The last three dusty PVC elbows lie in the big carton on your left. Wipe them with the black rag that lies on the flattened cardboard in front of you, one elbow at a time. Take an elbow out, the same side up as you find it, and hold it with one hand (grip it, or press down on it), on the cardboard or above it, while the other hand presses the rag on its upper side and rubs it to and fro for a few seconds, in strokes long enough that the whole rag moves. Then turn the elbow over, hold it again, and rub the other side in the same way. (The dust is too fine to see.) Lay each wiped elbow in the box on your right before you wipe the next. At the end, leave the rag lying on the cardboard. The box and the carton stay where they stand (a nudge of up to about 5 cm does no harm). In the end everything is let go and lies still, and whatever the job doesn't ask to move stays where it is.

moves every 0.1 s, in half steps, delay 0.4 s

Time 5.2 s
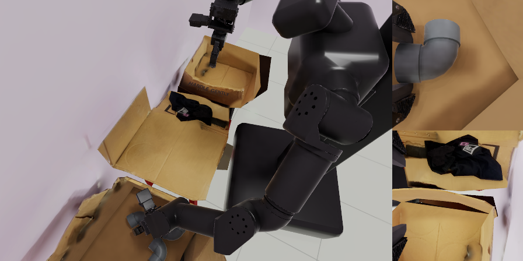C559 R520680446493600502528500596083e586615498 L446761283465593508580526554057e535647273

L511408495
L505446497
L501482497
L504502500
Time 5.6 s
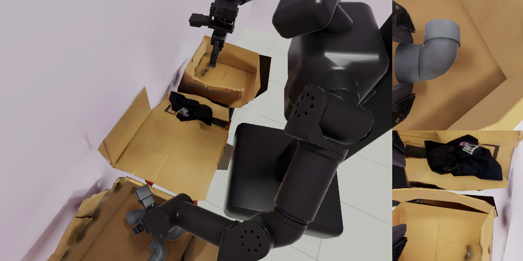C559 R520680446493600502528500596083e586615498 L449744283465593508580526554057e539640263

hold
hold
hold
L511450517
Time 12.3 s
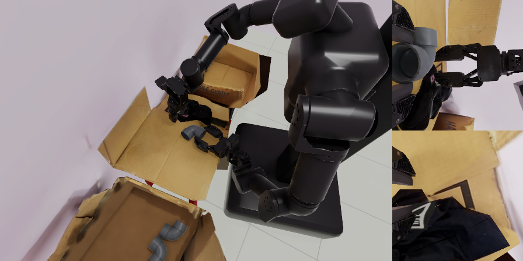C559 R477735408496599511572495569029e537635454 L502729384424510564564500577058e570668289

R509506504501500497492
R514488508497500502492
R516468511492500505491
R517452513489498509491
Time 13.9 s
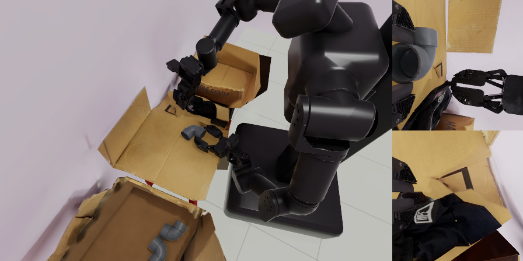C559 R486721415487599500572510569009e548628475 L502729385424510564564500577058e570668289

hold
hold
hold
R546486495500486500491
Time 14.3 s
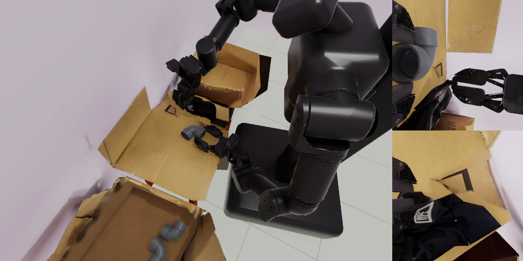C559 R485720415487599499572510569009e548628475 L502729385424510564564500577058e570668289

R593472491500470500491
R613470481501464497492
R608472473501466497491
R573478447502476496491
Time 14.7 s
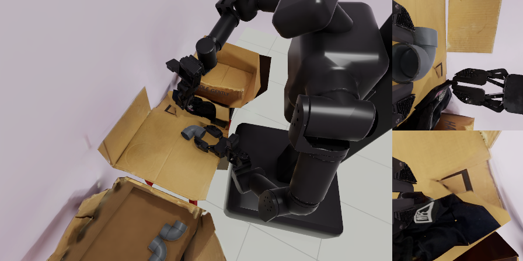C559 R487719414485599499569511571009e550627477 L502729385424510564564500577058e570668289

R543486426506488494491
R517490402507494496491e444538433
R509496398508498497492
R501508407508500497491
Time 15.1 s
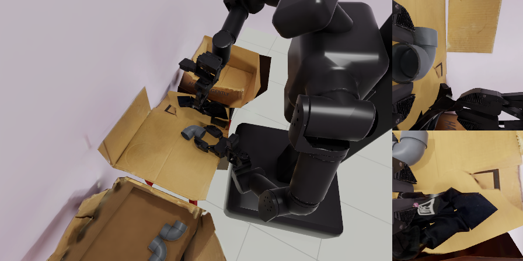C559 R506714409488599498552509585009e553626480 L502729385424510564564500577058e570668289

R499518423510500496491
R491538451511502495491e451500425
R485550469511502495491e458492437
R485542495509500499491
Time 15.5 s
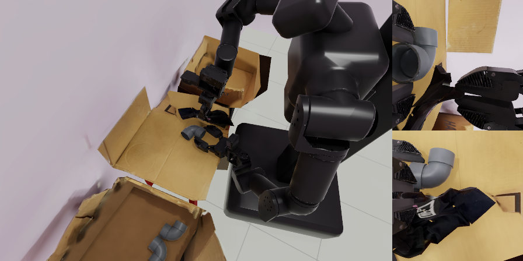C559 R508712389489599502550504587009e543631467 L502729385424510564564500577058e570668289

R493530500
R498516501
R500510500e493490497
R501508502e493490497
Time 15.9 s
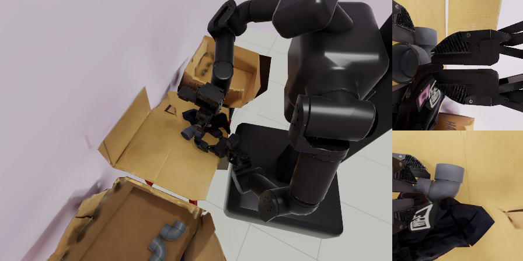C559 R506720382491599509550496586009e536633455 L502729385424510564564500577058e570668289

R501508502
R501508502
R501508502
R501508502
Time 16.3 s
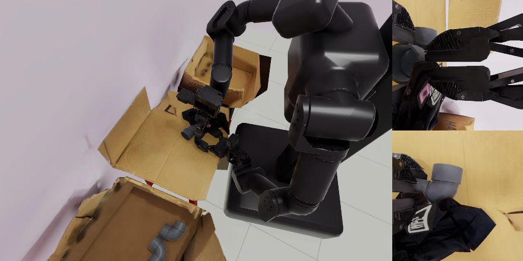C559 R506721382492599510550496586009e535632454 L502730385424510564564500577058e570668289

R501508502
R501508502
R501508502
R501508502
R501508502
R501508502
R487504510
R475502520
R459502533
R449504543e491468515
R482506521e489476502
R513506499
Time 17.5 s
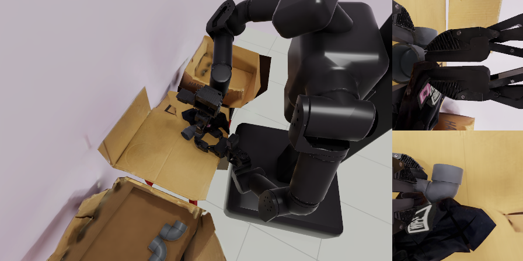C559 R505720382492599508549496587009e534630454 L502730385424510564564500577058e570668289

R543508475
R556508465
R558508464
R558508464e490502473
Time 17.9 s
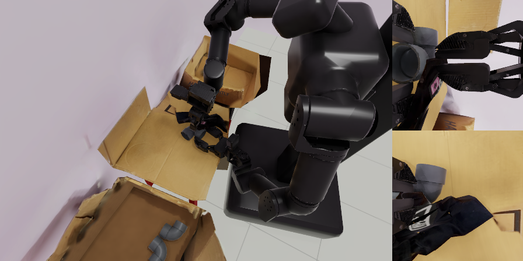C559 R499720385490599509551497586009e533627455 L502730385424510564564500577058e570668289

R524506492e489486490
R489504524
R466504540
R456504546
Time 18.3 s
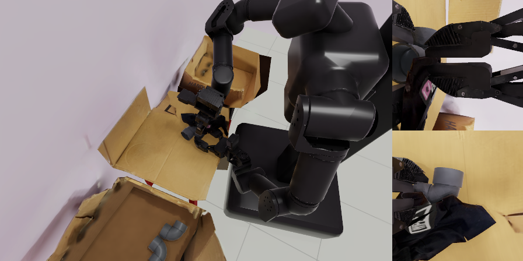C559 R507720379490599509551497586009e532629452 L502730385424510564564500577058e570668289

R455506545
R453506546
R487506520
R517506497e494498490
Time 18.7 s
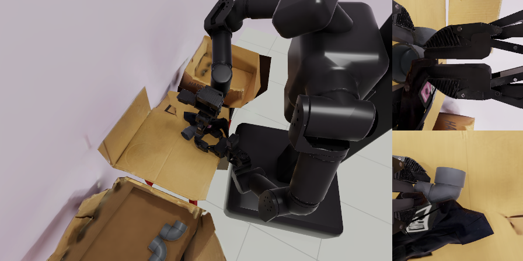C559 R505720381491599508549497587009e531626453 L502730385424510564564500577058e570668289

R543508475e492504479
R554508466
R557508467
R558508464
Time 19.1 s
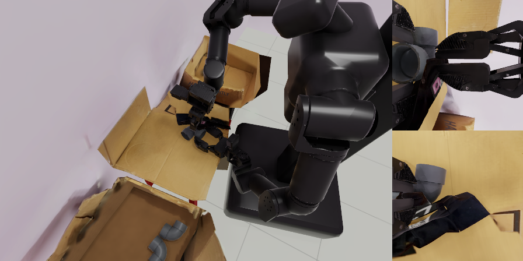C559 R499720385490599509551497586009e531624455 L502730385424510564564500577058e570668289

R525506491
R491506520
R469504538
R458504545
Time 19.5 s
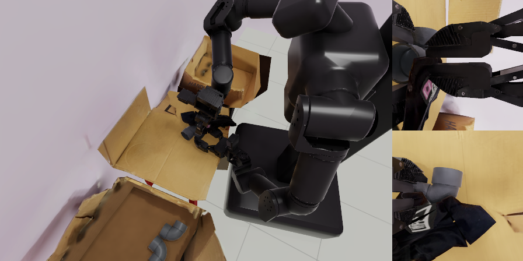C559 R506720379490599509551497586009e530625451 L502730385424510564564500577058e570668289

R454506547
R455506545e499478517
R485506521e498490504
R515506498
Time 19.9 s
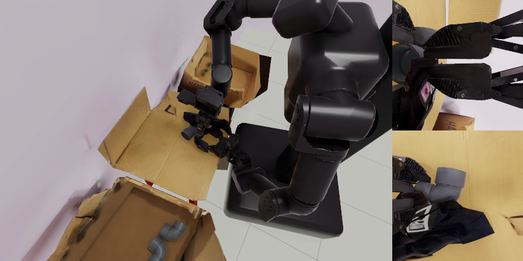C559 R505720381491599508549497587009e530625452 L502730385424510564564500577058e570668289

R543508475
R556508465
R559508466
R558508464
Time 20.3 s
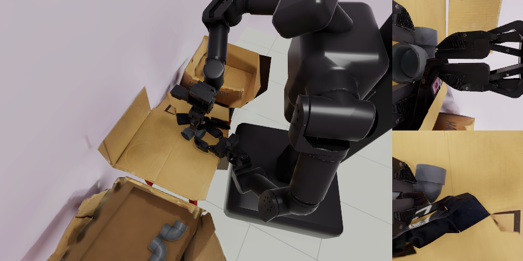C559 R499720385490599509551497586009e530622454 L502730385424510564564500577058e570668289

R524506492
R489506521
R468504539
R458504545
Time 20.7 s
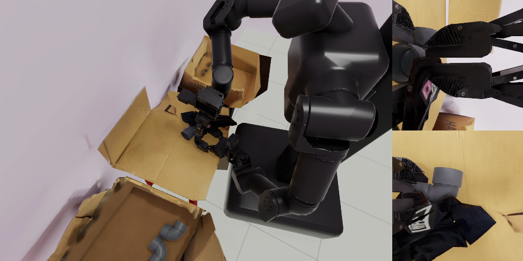C559 R506720379490599509551497586009e529624451 L502730385424510564564500577058e570668289

R456506546
R455506545
R484506520
R516506495
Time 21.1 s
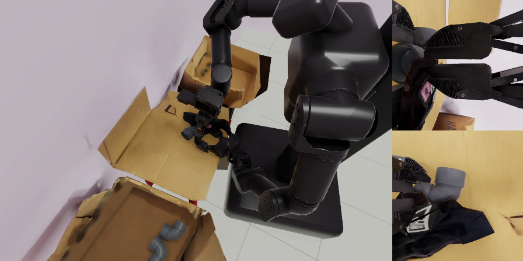C559 R504720382491599508549497587009e530623452 L502730385424510564564500577058e570668289

R541506475
R556508465
R541496479
R525484491
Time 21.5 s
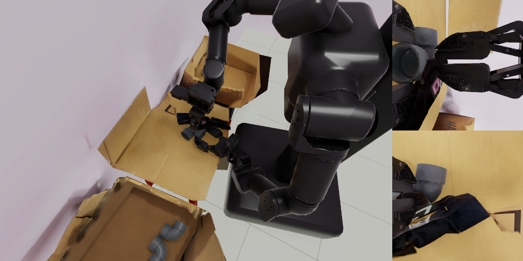C559 R499720385490599509551497586009e530622454 L502730385424510564564500577058e570668289

R519456519
R524430539
R514442571497500499491e520442577
R500460590494500499491e537442593
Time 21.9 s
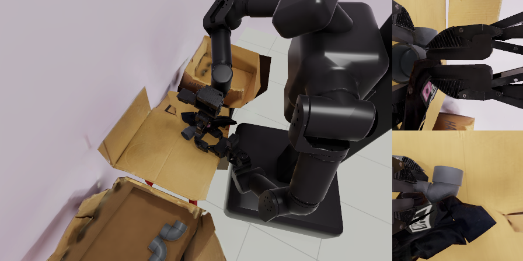C559 R506719381491599509550497586009e530623452 L502730385424510564564500577058e570668289

R484476614496502500491
R483482617
R482486622496500500491 L500488500
R478484620494500499491 L500476500
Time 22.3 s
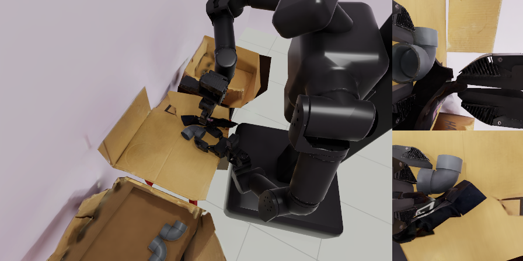C559 R509709391492599508550498586009e533616463 L502730385424510564564500577058e570668289

R486492575 L499478498
R491496527e520506513 L496488498
R502502499e508512505 L498494497
R506504501 L498494497
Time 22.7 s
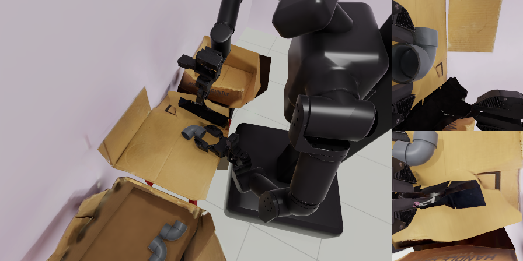C559 R505705414491600503550501587009e545607481 L502729385424511564564500577058e570667288

R504502502 L496494498
R504502502 L496494498
L497496499
L497496499
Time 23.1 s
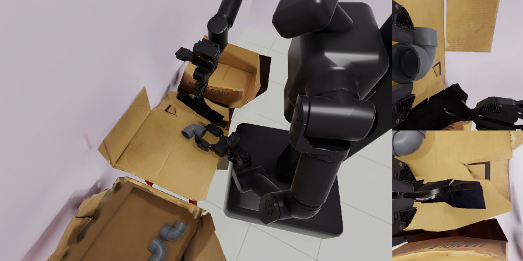C559 R503704420491600503550502586009e551606486 L502727385424511564564500577058e571667286

L497496499
hold
hold
hold
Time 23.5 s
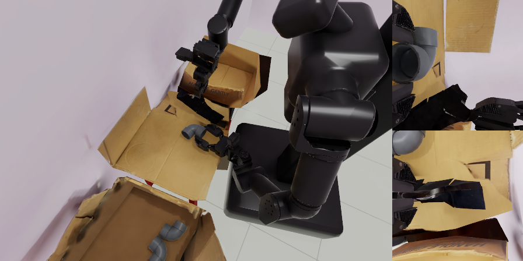C559 R504704420492600503551502586009e551606486 L502727385424510564564500577058e570667286

hold
L500488500466504528490
L500476500430510558490
L497462502419512567490
L499460503422512568490
L502464503422512568490
L503472501421512566490e505496492
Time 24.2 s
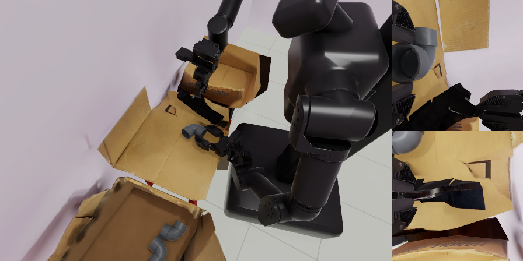C559 R504704420492600503551501586009e551606486 L502725384424511563563532570058e569665282

L504480502421512566490e504504507
L504490500421510566490
L506498506421510566490
L504502507422510568490
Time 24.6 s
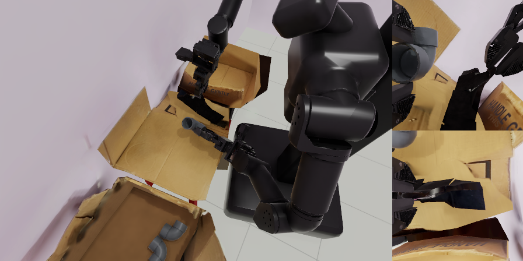C559 R504704420492600503551501586009e551606486 L501718384424510564535590527058e566662277

L505512504420512569490
L505520504419514567490
L502526503423512565490
L501514502455508542490
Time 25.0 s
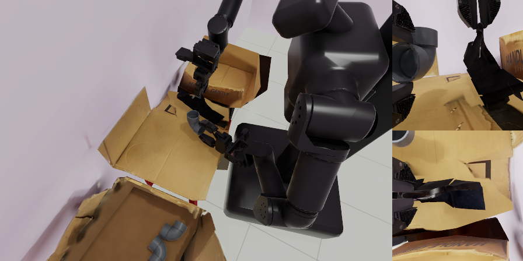C559 R504704420492600503551501586009e551606486 L501718384423511563494597475058e565663280

L498516501454508543490
L498522501431510560490
L496526500419512570490
L491518496453506541490
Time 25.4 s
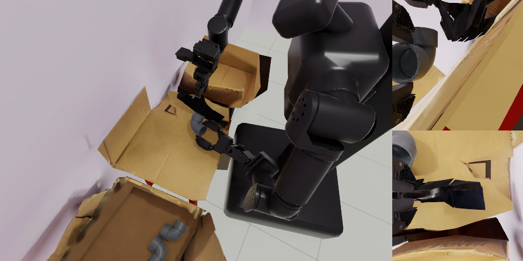C559 R504704420492600503551501586009e551606486 L502722384424512563454558433058e558665286

L492510498489502512490
L499514503
L501516502
L504516500
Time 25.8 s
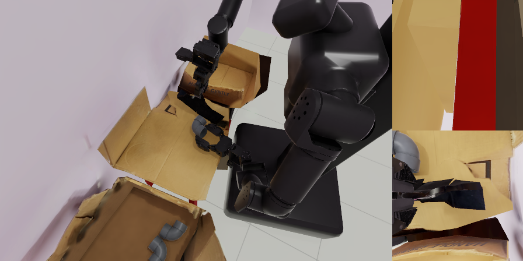C559 R504704420492600503551501586009e551606486 L502727384424511564436503423058e554665288

L505514497
L505514497
L505512497
L504512495
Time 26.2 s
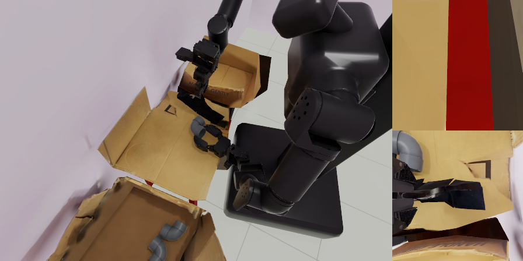C559 R504704420492600503551501586009e551606486 L501728385424509564436500423058e553665290

L504512495
L505512497
L505512497
L504512495
L504512495
L505512497
L505512497
L504512495
R505508459 L504512495
R508516419 L505512497
R515520396499498503491 L505512497
R514520402 L504512495
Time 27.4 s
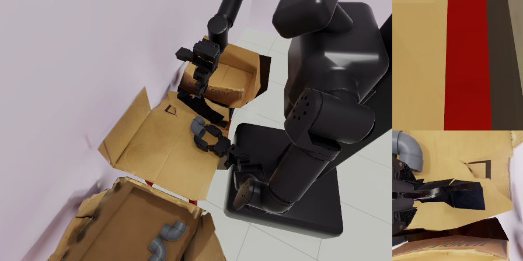C559 R504704420492600503551501586009e550607485 L501728385424509564436500423058e553666290

R516520401 L504512495
R511518401 L505512497
R502526416503500501491 L505512497
R496534429506500501491 L504512495
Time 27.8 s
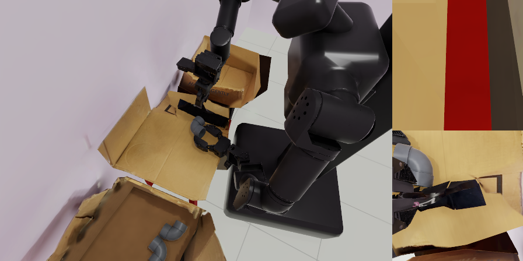C559 R506708403491599504551502586009e541612475 L501728385424509564436500423058e553666290

R487542456509500499491 L504512495
R484548475509500499491 L505512497
R486540492507502500491 L505512497
R494532499 L504512495
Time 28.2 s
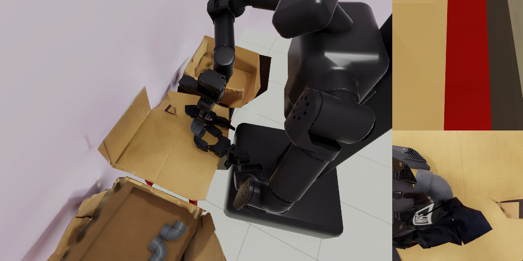C559 R507712387491599505550501586009e533618462 L501728385424509564436500423058e554666290

R482520513 L502506499
R471510525
R454506540
R445506548 L501496502
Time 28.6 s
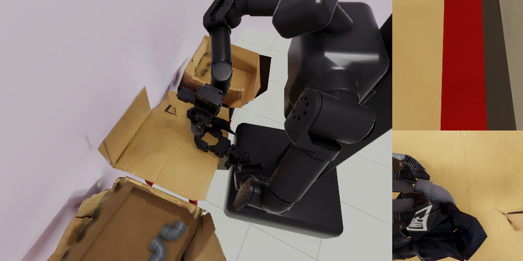C559 R506719381492599509550496587009e529623452 L501729385424510564436499423058e554666290

R475506525502506503492 L501496502
R509508499 L501496502
R532508480
R545508467
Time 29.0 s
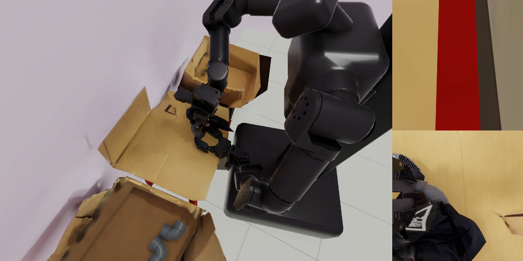C559 R502720384492599508549497587009e530622453 L502730384424511564436499423058e554666290

R556508461 L498496501
R554506462 L497494502
R523506488 L497494502
R491506515 L497494502
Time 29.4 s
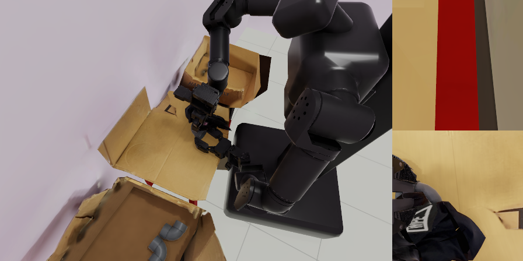C559 R503720383490599510552497585009e530623453 L502730384424511564436499423058e554666290

R467504535 L497496502
R453504546 L497496502
R446506550 L498496501
R446506550
